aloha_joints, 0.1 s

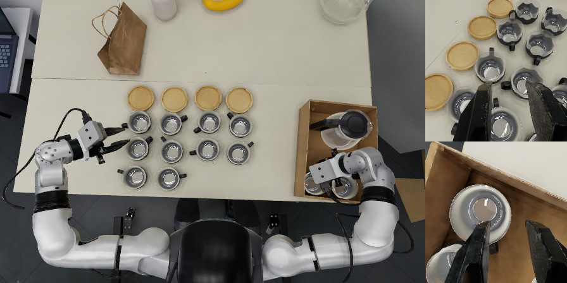R joints -99 -95 120 21 33 -40 75, 203 -295 107, -11 28 -95, 94 34 -1, 26. L joints -53 105 -54 15 -74 2 -74, 274 248 212, 41 -72 -56, -87 -49 1, 26. Camera 142 1 896, 18 2 -98, 3 -100 -1
[-0.926, 1.841, -0.942, 0.262, -1.296, 0.035, -1.290, 0.32, -1.731, -1.658, 2.095, 0.363, 0.572, -0.695, 1.301, 0.31]

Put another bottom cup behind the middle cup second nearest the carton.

[-0.926, 1.841, -0.942, 0.262, -1.296, 0.035, -1.290, 0.33, -1.686, -1.624, 2.106, 0.414, 0.611, -0.730, 1.269, 0.33]
